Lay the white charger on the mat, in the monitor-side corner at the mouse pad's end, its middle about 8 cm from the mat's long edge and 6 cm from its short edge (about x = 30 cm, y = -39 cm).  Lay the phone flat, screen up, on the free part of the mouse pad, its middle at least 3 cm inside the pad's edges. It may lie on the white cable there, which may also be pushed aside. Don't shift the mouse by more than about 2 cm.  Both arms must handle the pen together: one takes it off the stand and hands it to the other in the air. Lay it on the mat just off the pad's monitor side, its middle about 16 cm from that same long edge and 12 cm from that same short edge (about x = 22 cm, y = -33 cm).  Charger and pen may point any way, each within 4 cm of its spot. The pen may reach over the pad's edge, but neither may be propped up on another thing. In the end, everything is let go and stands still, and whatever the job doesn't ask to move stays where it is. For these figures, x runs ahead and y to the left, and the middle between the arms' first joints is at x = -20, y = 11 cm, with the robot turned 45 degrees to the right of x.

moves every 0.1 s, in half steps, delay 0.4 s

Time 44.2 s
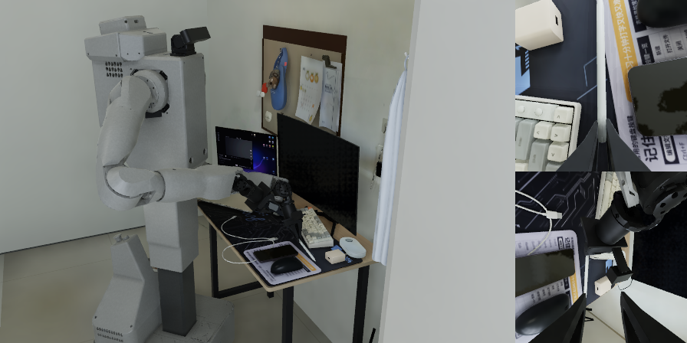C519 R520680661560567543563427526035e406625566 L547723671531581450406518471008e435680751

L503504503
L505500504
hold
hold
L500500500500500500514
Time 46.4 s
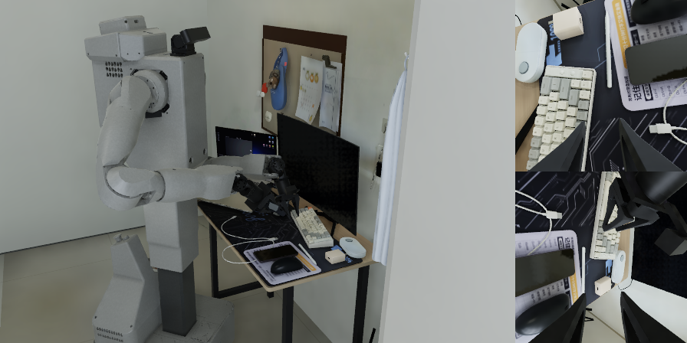C519 R520680661560567543563427526035e406625566 L541701690531581450406519472034e433681768

L497502497
L497502497
hold
hold
hold
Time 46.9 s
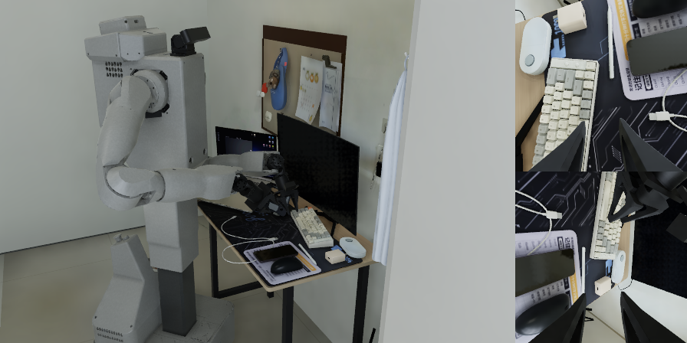C519 R520680661560567543563427526035e406625566 L541700691532581450406519471034e431681768

hold
hold
hold
hold
hold
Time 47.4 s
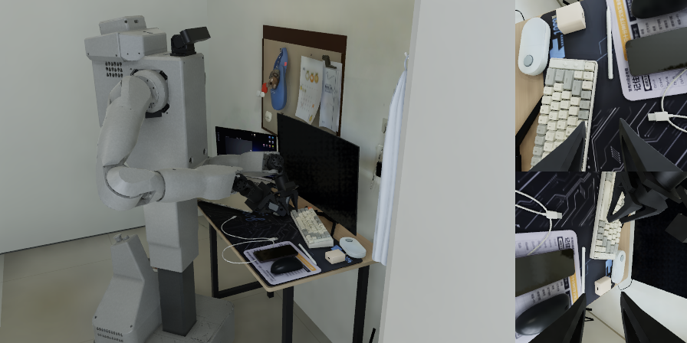C519 R520680661560567543563427526035e406625566 L541700691532581450406519471034e431681768

hold
hold
hold
hold
hold
